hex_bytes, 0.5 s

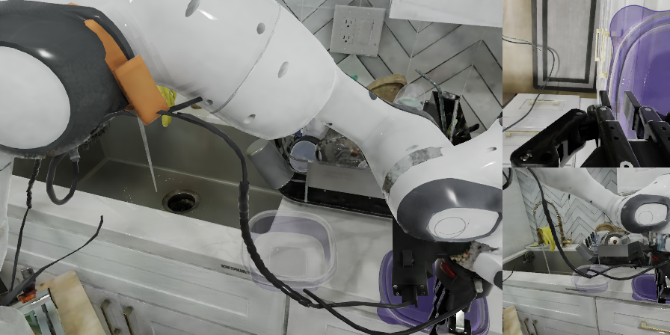R 287 550 334, -1 100 -1, 30 1 95, 20. Camera 569, 0 60 80, 100 0 0

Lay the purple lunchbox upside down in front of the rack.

8017F97FD8027FC81AA45
